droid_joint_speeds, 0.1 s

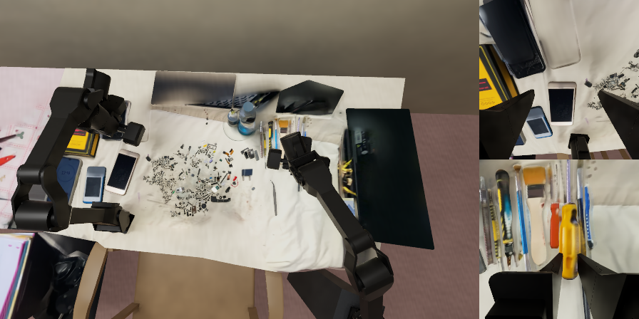R joints 45 135 110 -46 13 30, 400 -50 24, 38 7 -92, 22 -98 1, 14. L joints 18 90 70 -72 0 13, 247 480 111, -3 -1 -100, 9 -100 1, 85. Camera 160 52 912, 19 7 -98, 37 -93 0

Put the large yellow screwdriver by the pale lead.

[-0.01, -0.04, 0.14, -0.17, 0.00, 0.00, 0.96, 0.00, 0.00, 0.00, 0.00, 0.00, 0.00, 0.00]
